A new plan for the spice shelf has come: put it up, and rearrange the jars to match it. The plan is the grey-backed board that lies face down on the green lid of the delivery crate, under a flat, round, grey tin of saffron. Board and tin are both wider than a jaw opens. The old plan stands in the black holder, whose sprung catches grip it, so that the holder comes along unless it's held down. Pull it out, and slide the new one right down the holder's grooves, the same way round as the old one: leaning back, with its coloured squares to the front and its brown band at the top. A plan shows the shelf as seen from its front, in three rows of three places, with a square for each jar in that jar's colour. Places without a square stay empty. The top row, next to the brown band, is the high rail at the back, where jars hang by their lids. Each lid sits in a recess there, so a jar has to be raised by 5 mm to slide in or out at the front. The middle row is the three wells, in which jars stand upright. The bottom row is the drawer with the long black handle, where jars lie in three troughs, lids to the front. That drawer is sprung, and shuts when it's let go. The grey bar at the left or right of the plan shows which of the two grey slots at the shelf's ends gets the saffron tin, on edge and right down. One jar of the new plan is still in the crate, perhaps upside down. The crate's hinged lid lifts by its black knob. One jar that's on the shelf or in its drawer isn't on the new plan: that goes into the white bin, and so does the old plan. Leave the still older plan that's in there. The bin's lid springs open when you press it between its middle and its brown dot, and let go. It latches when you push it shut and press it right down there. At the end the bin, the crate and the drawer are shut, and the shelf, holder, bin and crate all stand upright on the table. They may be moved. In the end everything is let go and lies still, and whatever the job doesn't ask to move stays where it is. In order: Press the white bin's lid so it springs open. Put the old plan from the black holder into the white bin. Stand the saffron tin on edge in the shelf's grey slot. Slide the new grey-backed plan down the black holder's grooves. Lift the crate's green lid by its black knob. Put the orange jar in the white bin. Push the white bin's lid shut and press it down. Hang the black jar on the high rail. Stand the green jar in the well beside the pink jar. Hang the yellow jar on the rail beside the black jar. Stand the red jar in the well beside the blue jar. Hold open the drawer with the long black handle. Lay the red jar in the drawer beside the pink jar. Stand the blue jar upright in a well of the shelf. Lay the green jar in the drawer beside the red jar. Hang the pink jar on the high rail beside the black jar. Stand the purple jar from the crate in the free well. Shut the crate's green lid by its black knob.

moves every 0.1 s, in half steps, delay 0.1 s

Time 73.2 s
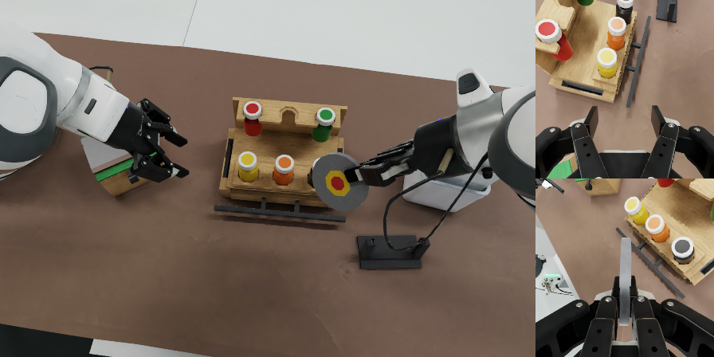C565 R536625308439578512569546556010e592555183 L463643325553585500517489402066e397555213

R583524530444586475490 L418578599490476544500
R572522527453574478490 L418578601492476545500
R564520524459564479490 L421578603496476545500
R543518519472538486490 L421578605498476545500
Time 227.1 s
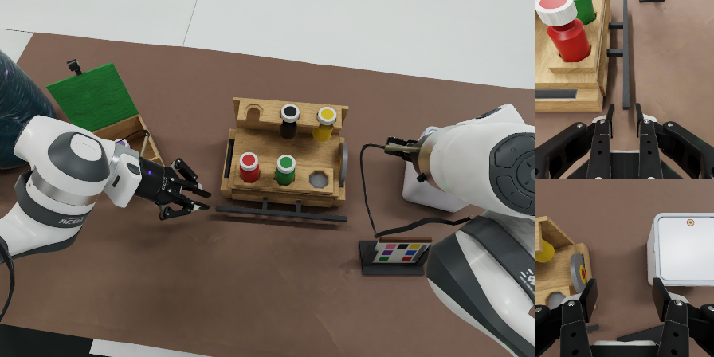C565 R569639327514583554596501473058e600554186 L470680318574567494491500400027e404557235

L499502496
L499504494
L499504494
L497504494
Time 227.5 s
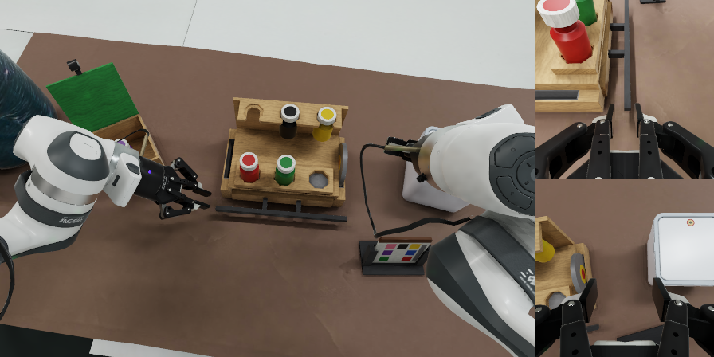C565 R569639327514583554596501474058e600554186 L470680318574567494492500400027e404557235

L497504494
L497504494
L497502496
hold
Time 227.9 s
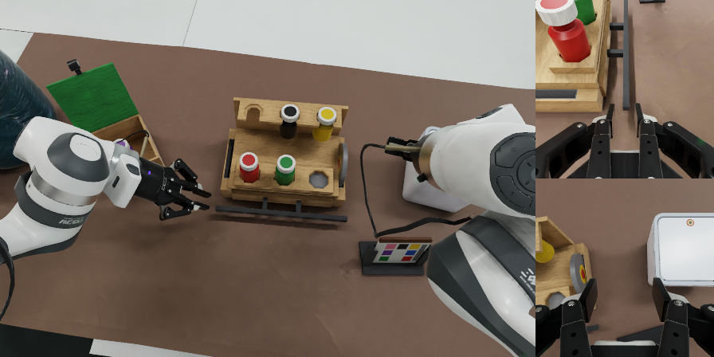C565 R570639327514583554596501473058e600554186 L470680317574567494492500400027e404557235

hold
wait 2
L510510499
L522522495
L532532496
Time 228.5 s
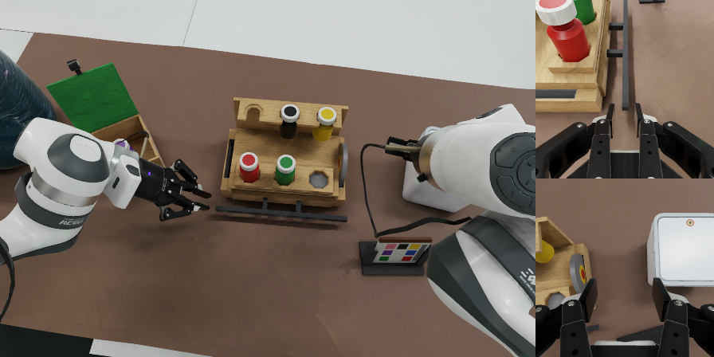C565 R570639327514583554596501473058e600554186 L470681317575566494492500400027e404557235

L538542497
L540548499
L543550502
L531540508
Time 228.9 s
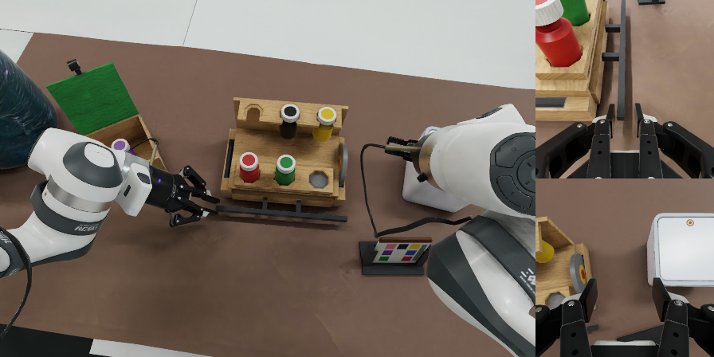C565 R570639327514583554596501473058e600554186 L475684315576565494493500400027e407558237

L520526512
L512516515
L508510515
L508508513
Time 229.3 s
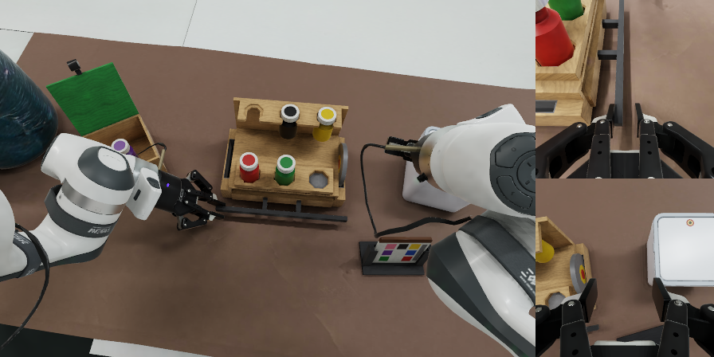C565 R570639327514583554596501473058e600554186 L477688315575566494492500400027e410559239

L508508513
L508508511
L505508507
L503506506
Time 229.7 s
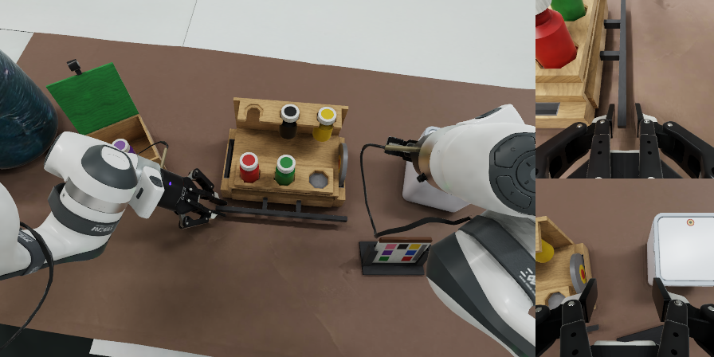C565 R569639327514583554596501473058e600554186 L478688316574567494492500400027e411559240

L499502504
hold
L496496501
L498496498
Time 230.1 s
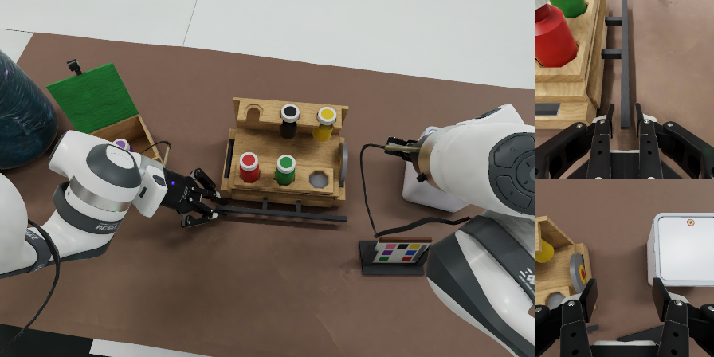C565 R569639327514583554596501473058e600554186 L478689317574567494492500400027e412560241

L498496498
L499496496
L499496496
L499496496
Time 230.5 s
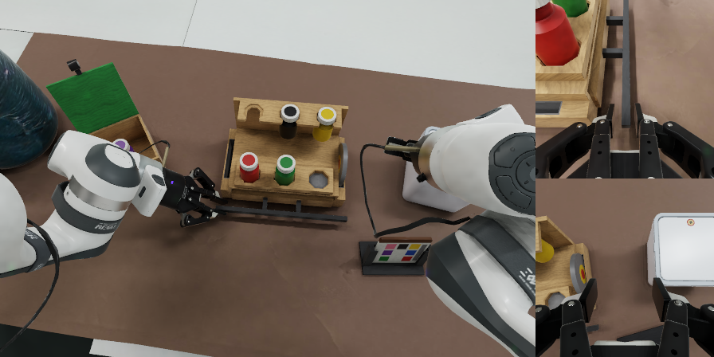C565 R569639327514583554596501473058e600554186 L478689317574567494492500400027e412560241

L499496496
L499496496
L499496496
L499496496
L499496496
L499496496
L499496496
L499496496
L499496496500502500473
L499496496500502500473
L499496496500500500475
L498498498500500500490
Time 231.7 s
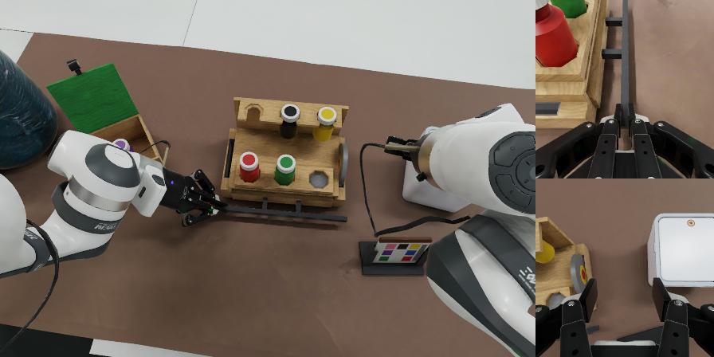C565 R569639327514583554596501473058e600554186 L478689317574567494492500400012e412559241

L498498498500500500489
L498498498500500500489
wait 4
L497498476
L496498454
L493498434
L492498422
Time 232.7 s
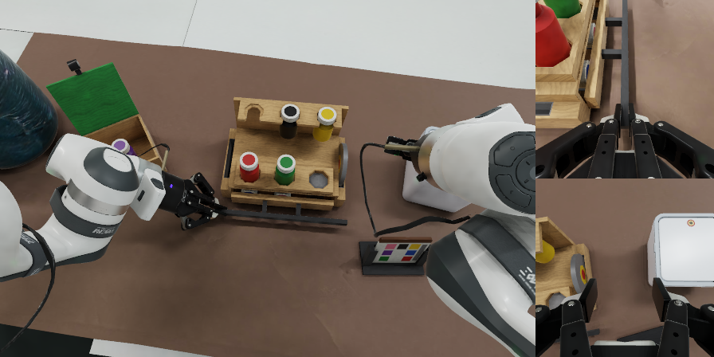C565 R569639327514583554596501473058e600554186 L478689313574567493492499400012e410559239

L493498418
L494498420
L494498422
L494498422
